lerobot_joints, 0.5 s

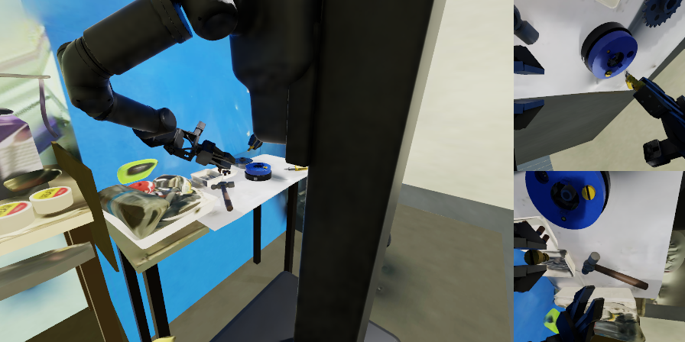R joints 134 -95 -97 -120 57 -31 -2, 259 -192 151, 14 73 -66, -1 67 74, 18. L joints -61 39 -98 -99 74 35 -39, 231 -25 114, -50 -73 -47, -69 1 72, 29. Camera -402 537 393, 62 -70 -35, -75 -66 0
{"right_j1.pos": 133.6, "right_j2.pos": -94.8, "right_j3.pos": -96.9, "right_j4.pos": -119.7, "right_j5.pos": 57.3, "right_j6.pos": -30.9, "right_j7.pos": -2.1, "right_grip.pos": 17, "left_j1.pos": -61.1, "left_j2.pos": 39.1, "left_j3.pos": -98.3, "left_j4.pos": -98.5, "left_j5.pos": 74.4, "left_j6.pos": 34.6, "left_j7.pos": -39.1, "left_grip.pos": 27}

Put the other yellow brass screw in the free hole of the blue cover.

{"right_j1.pos": 131.0, "right_j2.pos": -95.5, "right_j3.pos": -97.2, "right_j4.pos": -124.1, "right_j5.pos": 46.9, "right_j6.pos": -28.6, "right_j7.pos": 25.2, "right_grip.pos": 0, "left_j1.pos": -62.4, "left_j2.pos": 37.9, "left_j3.pos": -99.6, "left_j4.pos": -98.3, "left_j5.pos": 72.1, "left_j6.pos": 35.5, "left_j7.pos": -40.2, "left_grip.pos": 28}
